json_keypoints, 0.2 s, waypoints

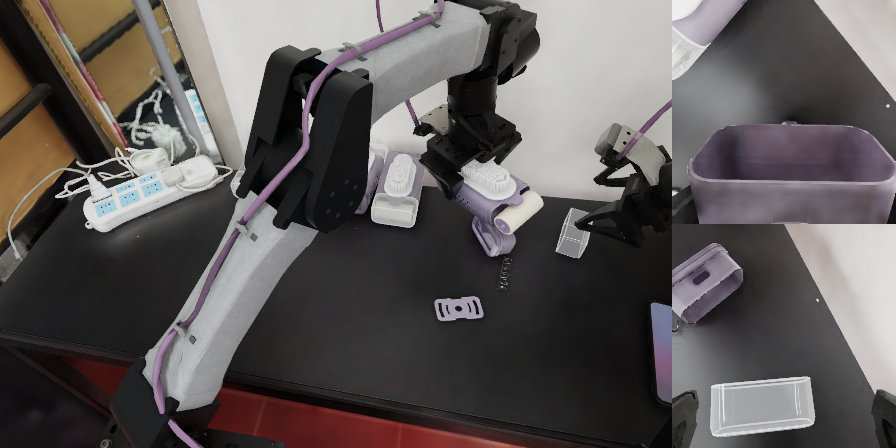R 401 -262 84, 34 62 -71, 90 -42 7, 89. L 412 -84 105, 8 -13 -99, 66 -74 15, 72. Camera -81 0 562, 64 17 -75, 16 -98 -8
{"right": {"points": [359.9, -336.2, 168.7, 351.7, -239.1, 79.9, 450.7, -285.0, 87.9]}, "left": {"points": [401.7, -67.8, 223.2, 441.7, -117.4, 111.7, 381.7, -49.7, 97.7]}}

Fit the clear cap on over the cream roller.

{"right": {"points": [355.8, -340.1, 160.9, 335.4, -242.5, 74.7, 437.4, -281.4, 75.6]}, "left": {"points": [402.8, -67.3, 224.0, 429.8, -102.8, 109.7, 396.3, -65.2, 101.5]}}
